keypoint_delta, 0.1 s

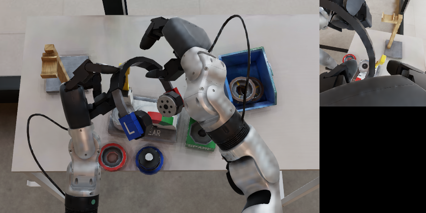R -20 772 370, -75 65 -13, -20 -3 98, 46, tips -27 59 130, -28 114 127, -56 47 56. L -71 726 323, 85 -25 46, -51 -61 61, 9, tips 9 70 123, 6 82 127, 44 34 51. Camera 1029, 0 94 34, 100 0 0

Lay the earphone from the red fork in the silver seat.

R497507499500502506503503498t500500500i500500500 L500500500505505494495494506i500500500
